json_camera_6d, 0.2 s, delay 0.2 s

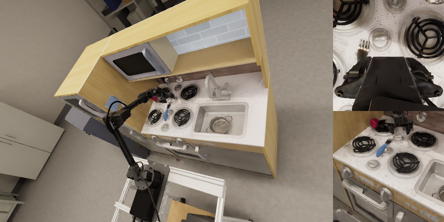R 15 -69 959, 55 11 82, 80 -37 -48, 50. Camera 791, -53 -49 -69
{"arm": {"position": [0.015, -0.069, 0.959], "rotation": [-0.246, -0.924, 0.294, 0.795, -0.366, -0.484], "gripper": 0.050}}

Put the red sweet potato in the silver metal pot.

{"arm": {"position": [-0.032, -0.081, 1.005], "rotation": [-0.418, -0.841, 0.344, 0.777, -0.527, -0.345], "gripper": 0.051}}
